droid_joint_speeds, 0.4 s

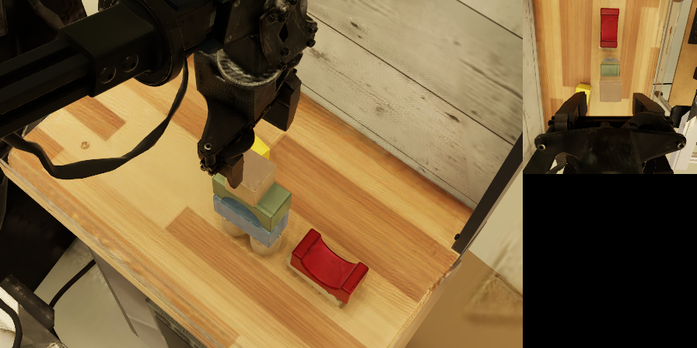R joints -4 -5 23 2 73 -99, 267 -14 159, -2 0 -100, -100 -7 2, 51. Camera 66 -189 615, 36 30 -89, 64 -77 0

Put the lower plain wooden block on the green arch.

[0.00, 0.00, 0.01, 0.00, -0.02, -0.01, 0.00]
